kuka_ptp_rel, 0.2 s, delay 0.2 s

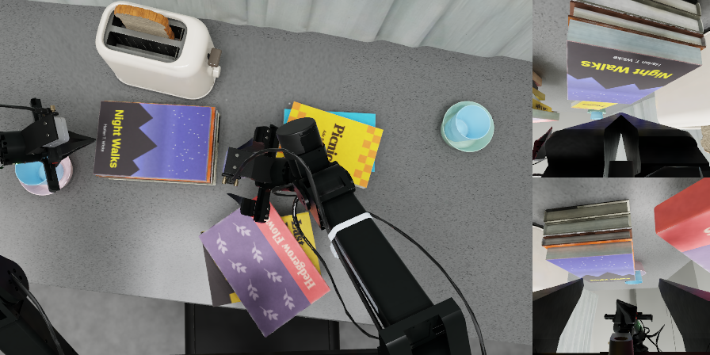R joints 23 118 80 -21 -37 -46, 399 29 169, 11 72 -69, -98 19 4, 83. L joints 24 143 120 -79 55 107, 461 310 169, 20 -79 -58, 97 25 -1, 0. Camera 310 -9 961, 10 -2 -99, -1 -100 2

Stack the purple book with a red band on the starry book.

R: PTP_REL {A1 2.29, A2 -12.72, A3 -15.05, A4 4.72, A5 6.12, A6 7.76}
R: GRIP(83.8)
L: PTP_REL {A1 -4.52, A2 -3.39, A3 -5.47, A4 0.94, A5 -1.84, A6 2.05}
